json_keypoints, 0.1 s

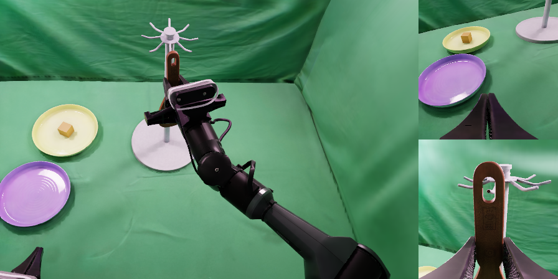R 455 1 361, 94 34 -5, 34 -94 -3, 25. L 171 279 130, 94 -10 -32, -16 -97 -16, 0. Camera 3 9 878, 52 -12 -84, -5 -99 11
{"right": {"points": [342.8, -40.5, 366.5, 447.6, 21.9, 361.3, 463.1, -20.6, 360.0]}, "left": {"points": [57.9, 291.8, 169.2, 169.2, 269.6, 128.8, 172.4, 289.1, 132.0]}}

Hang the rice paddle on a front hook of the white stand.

{"right": {"points": [353.0, -38.9, 364.9, 462.1, 11.6, 359.6, 469.0, -7.2, 359.0]}}
